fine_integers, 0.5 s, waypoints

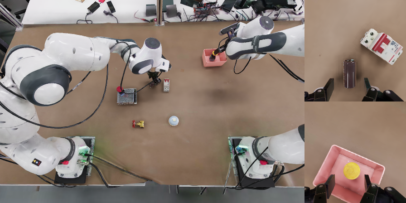R 612 -392 118, 30 15 -94, 45 -89 0, 54. L 430 50 64, -1 1 -100, -83 -56 0, 56. Camera -12 36 938, 32 2 -95, 0 -100 -2
61226,-39157,11760,-29345,-6984,-5160,5442,43025,5018,6376,-27724,14683,203,5556

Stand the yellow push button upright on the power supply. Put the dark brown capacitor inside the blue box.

62236,-38864,9539,-29348,-6992,-5150,5389,43065,4789,3975,-27625,15041,183,5579
